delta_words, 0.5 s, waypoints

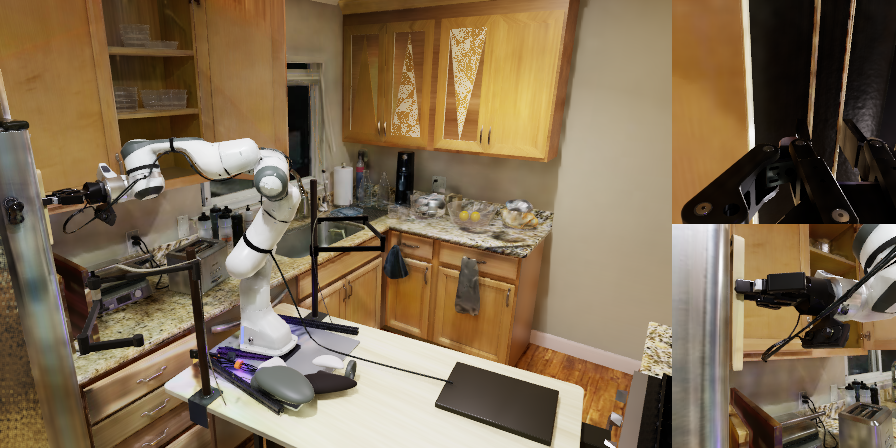R -847 345 1297, -72 0 -70, 70 -1 -72, 26. Camera 959, 0 31 95, 100 0 0

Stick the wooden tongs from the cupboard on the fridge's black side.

R left 14 down 6 near 19 tipaway 1 cw 1 tipright 1 close 26
